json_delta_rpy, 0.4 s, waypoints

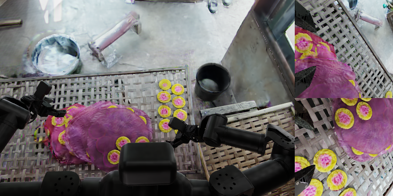R 295 -111 50, 19 48 -86, 91 -42 -4, 88. L 410 461 160, 34 -24 -91, -57 -82 0, 87. Camera 31 -18 1283, 36 2 -93, 1 -100 -2

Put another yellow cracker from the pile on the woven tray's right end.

{"right": {"position": {"x": -51.7, "y": 144.1, "z": 6.6}, "rotation": {"roll": -0.2, "pitch": -2.9, "yaw": 14.2}}, "left": {"position": {"x": 0.0, "y": 0.1, "z": 0.1}, "grip": 0.93}}
